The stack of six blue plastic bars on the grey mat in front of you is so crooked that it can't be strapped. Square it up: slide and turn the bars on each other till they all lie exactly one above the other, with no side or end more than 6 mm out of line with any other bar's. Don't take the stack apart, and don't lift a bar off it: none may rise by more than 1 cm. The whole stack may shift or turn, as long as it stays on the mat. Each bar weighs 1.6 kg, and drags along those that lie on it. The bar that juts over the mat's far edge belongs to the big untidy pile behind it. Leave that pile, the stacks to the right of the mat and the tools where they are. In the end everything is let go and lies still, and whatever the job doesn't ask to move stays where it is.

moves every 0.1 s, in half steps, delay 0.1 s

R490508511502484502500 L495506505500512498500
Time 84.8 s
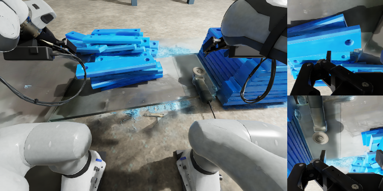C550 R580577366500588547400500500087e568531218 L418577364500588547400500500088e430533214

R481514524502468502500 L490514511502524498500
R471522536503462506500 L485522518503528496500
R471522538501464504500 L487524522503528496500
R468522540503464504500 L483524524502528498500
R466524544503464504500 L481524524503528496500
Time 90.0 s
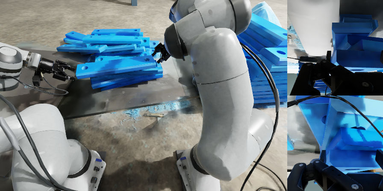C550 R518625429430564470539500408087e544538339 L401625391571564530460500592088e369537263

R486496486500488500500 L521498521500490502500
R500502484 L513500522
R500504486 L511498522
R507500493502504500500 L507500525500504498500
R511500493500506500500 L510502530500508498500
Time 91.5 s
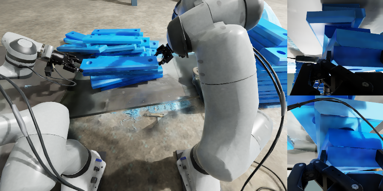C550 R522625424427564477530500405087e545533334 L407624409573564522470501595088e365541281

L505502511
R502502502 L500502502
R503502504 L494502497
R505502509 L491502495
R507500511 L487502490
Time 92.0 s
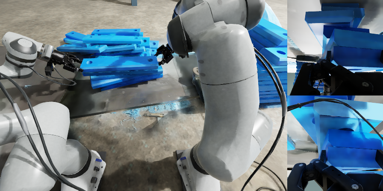C550 R522625425427564477530500404087e545533334 L406624409573564523470500595088e364542282

R503500508 L495500493
R499500504
L504500501
hold
hold
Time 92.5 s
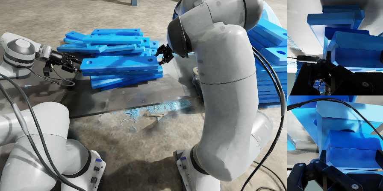C550 R523625425427564477530500405087e545533335 L405624408573564522470500595088e364542281

hold
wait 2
R512500504500516500500 L488500498500516500500
R522500503500532500500 L476500495500532500500
R524510483502532500500 L472510514498534500500
R515520466502524500500 L480522532500526500500
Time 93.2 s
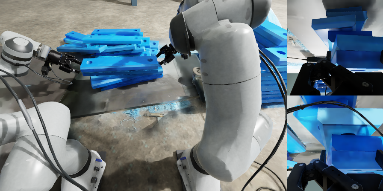C550 R527626425424564491511500401087e546528329 L401626409576564509489500599088e362548290

R504534456500520498500 L494532546500522500500
R503534448500522500500 L495532552500522500500
R489522460502526500500 L507524539498528500500
R479516477502528500500 L523516521498532500500
R474510499502522498500 L522504501500522500500
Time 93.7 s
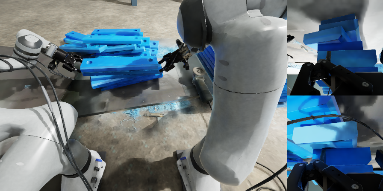C550 R525633417424564508489500401087e547521320 L405633418576564491512500599088e362557305

R479506509500514498500 L513500490500512500500
R492500515 L515498482
R498498512 L522496487
R512500518500496500500 L538494489500496500500
R523500525500494500500 L550494485500494498500
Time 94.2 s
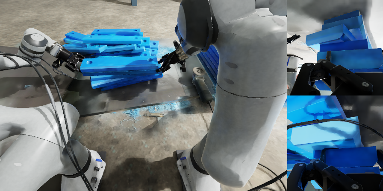C550 R524633419425565511486500401088e547520320 L408633416575565489514500599088e362558307

R534500531500490502500 L563494484500490498500
R533500527500490502500 L560494488498492498500
R524500519500492500500 L547494492498494498500
R514500514 L535494497501496496500
R509500509500496500500 L529494498
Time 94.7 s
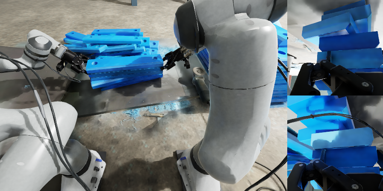C550 R531633425424564506492500400088e547525326 L416633413576565494508500600088e362555302

R507500507 L527494497500496498500
R505500507 L527494497
R502500500 L512496502
R501500496 L502496502
R503500494 L497496504
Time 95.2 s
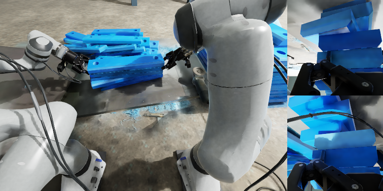C550 R532633426423564505493499400087e547526328 L418633413576565495507499600088e362554301

R503500494 L491496505
R503500492 L487496504
R503500492 L485498504
R503500492 L490500503
R503500496 L494500501
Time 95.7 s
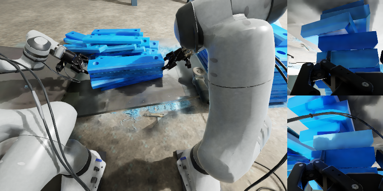C550 R533633425423564505493499400087e548526328 L415633414576565495506500600088e361555302

hold
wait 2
R508502497 L497506504
R517506494 L497514506
R515520494 L497524506
R505534493 L497530506
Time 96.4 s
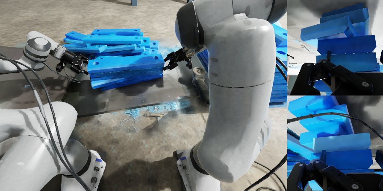C550 R536636423424564505493499400087e548526328 L414636414576565495507500600088e361557303

R492538499 L497530504
R487534504 L502526502
R485516510 L506514497
R484508512 L511506491
R480500512 L510502487
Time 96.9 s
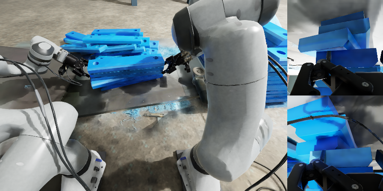C550 R533641424423564505494500400087e547529331 L415641414576564495507500600088e360559303

R478500511 L506500485
R472498512500496500500 L496498483500494500500
R459496517500492500500 L489498476498492500500
R454496526500488502500 L486500468498490500500
R458496529499486504500 L488500466500490500500
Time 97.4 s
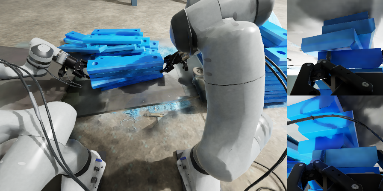C550 R528641429425566501498500400088e546531333 L413641410576564500500500600088e359558298

R473496521499490504500 L499500474500494500500
R480496513500494502500 L505498478
R482496512 L506498483498498500500
R482496512500496502500 L506498483
R482496512 L506498485
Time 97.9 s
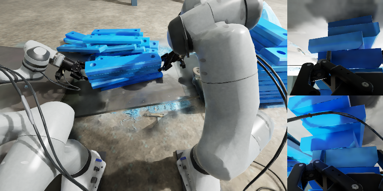C550 R527641431424565497503500400088e545534335 L413641408576565504496499600088e358557294

R489498507 L503498490
R498498502 L501498496
R504498501 L498498498
R508500499 L498498502
R512500498 L495498505
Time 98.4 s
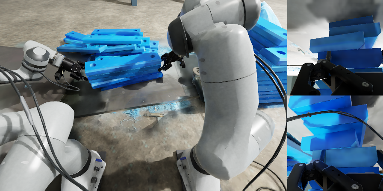C550 R527641431424565497503500400087e546535336 L412641408576565503497500600088e358557293

R509500495 L495498505
R503500496
hold
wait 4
R510500501500484500500 L488500498500486500500
R520500503500468500500 L476500497500472500500
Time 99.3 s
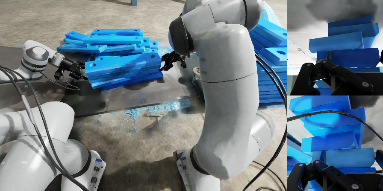C550 R529641430424565492511501401087e547537339 L410641409576564507490500600088e358556290

R523508523501470492500 L477508475500468500500
R515518536504476486500 L489512460500470500500
R495524552507478479500 L505520450502472500500
R490526563505478476500 L512522439502474500500
R496518546502488486500 L510512455500484502500
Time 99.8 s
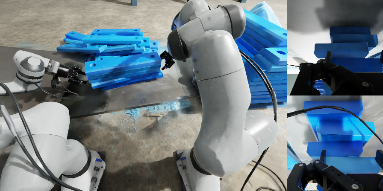C550 R531645440437575480532501405087e548547346 L408645399573563525467500595088e357553277

R491514539504488486500 L519510466500484502500
R488516545507482481500 L530516472500480502500
R471520538507474481500 L543520478502472502500
R466522516502474486500 L534514488502468502500
R489510492501482496500 L523506511500478502500
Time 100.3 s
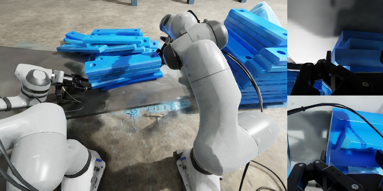C550 R526651447452584473548500412087e546558351 L415648393566563540448500586088e359551269

R492498487500488498500 L517506522498488502500
R498502482 L509502525
R500506482500500502500 L511500522
R508502487499502504500 L519496523500502502500
R516502488497504506500 L531494536502506500500
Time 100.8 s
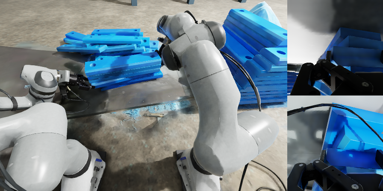C550 R525650445452583472552501414088e546558351 L417649397564565542445500583088e359550273

R524502483493504507500 L534494549500510500500
R525502479493506509500 L534494551500512498500
R519502478495508509500 L526494546501512496500
R511502477495508507500 L521494539501510496500
R505502480497504506500 L516494528500508498500
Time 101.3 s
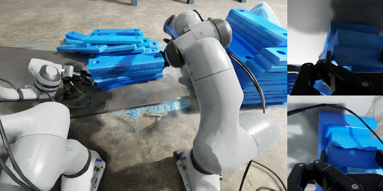C550 R532650442445579473545501411088e549555350 L420649406567565536452500588088e359551282

R502502484 L513494522
R498502486498500502500 L514494516
R496502487 L512494514502502498500
R497500492 L507496507
R499500496 L502496500
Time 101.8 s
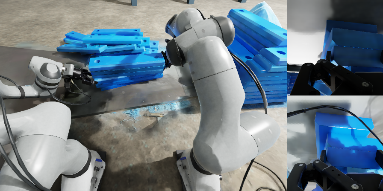C550 R532650441444579474544501410088e549554350 L420649408568565534454501589088e358553284

R498500500 L499496496
R498500502 L495498491
R499500506 L492500487
R499500508 L490500487
R501500508 L492500487
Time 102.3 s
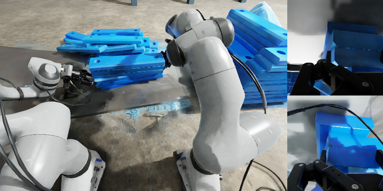C550 R532650442444578473544501410087e550555350 L419649406568564535454500589088e358553282

R499500504 L497498494
L501498496
hold
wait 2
R512502504498514498500 L492498499500516500500
R525502507500528500500 L484498498500532500500
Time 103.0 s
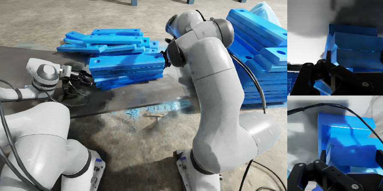C550 R533650443444578474541499409087e550554350 L419649404569564532458500591088e357554282

R529486496501530506500 L472486512498532500500
R521470477499526510500 L477476523500524500500
R514464457498522512500 L483470534500520500500
R514468443500524514500 L478470543500520500500
R510482453500516512500 L481480538500514500500
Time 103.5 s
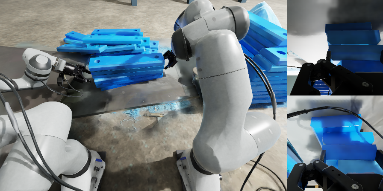C550 R539644437432572487518500402087e552542343 L412644410575564515481499598088e357558290

R502486452500518512500 L496484546498518500500
R491488448498522514500 L503486555498524500500
R480494451500530512500 L513490552498532500500
R473494472501532508500 L524500535500534500500
R470504500500524502500 L524504505500524500500
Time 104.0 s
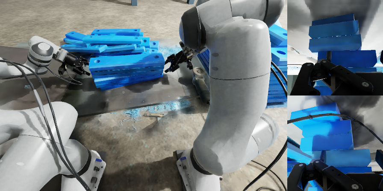C550 R537640426424565503496500400087e553530334 L415641420576564497504500600088e359563305

R473508508500514500500 L513504492500514500500
R487500519 L511502481500504500500
R493496519502500500500 L513500481
R497496526502494500500 L509498477500494500500
R495496536502492502500 L510500469500494500500
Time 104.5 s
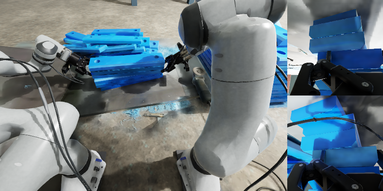C550 R533641428424565505493500400088e552529333 L417642418577564495507500600088e360564307

R495496540500490502500 L511500463500492500500
R493496537500490500500 L511500463498490500500
R494496529 L510498469498494502500
R495496524502498500500 L509500477498498502500
R496496518 L510498483498500500500
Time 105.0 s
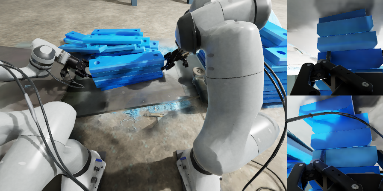C550 R532641434424565499501499400088e552534338 L418642414576565501499499600088e358562299

R496496518502498502500 L510498485
R496496518 L510498485
R501498510 L505498491
R506498503 L501498496
R510500499 L498496502
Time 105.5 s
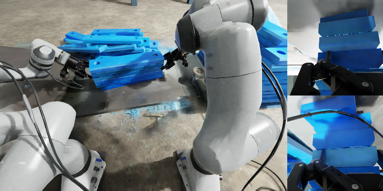C550 R532641435423564497503499400088e553535339 L418642413577564502498499600088e358561298

R513500496 L493496505
R507502493 L493496507
R503502494 L497498506
hold
hold
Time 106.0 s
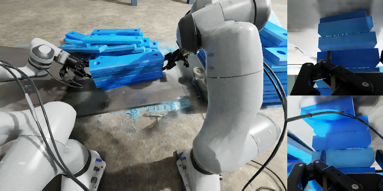C550 R534641434423564499502500400087e553535339 L417641414577564501499500600088e358562299

hold
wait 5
R504508497 L492504503
R511516493501498496500 L485508504500498500500
R521532493501498494500 L483520506
R525540497499496492500 L487530504
